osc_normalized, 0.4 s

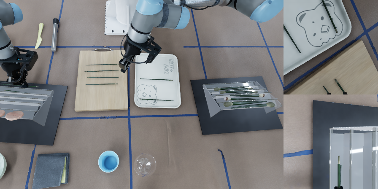R 453 -467 58, 26 -3 -96, 96 -11 26, 4. L 420 -23 127, 18 -29 -94, 82 -49 30, 22. Camera 847 -13 808, -40 8 -91, 6 100 6

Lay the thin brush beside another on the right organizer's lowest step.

[0.002, -0.001, 0.002, 0.000, 0.000, 0.000, 1.00, -0.051, 0.517, -0.305, 0.250, 0.235, 0.503, 0.50]
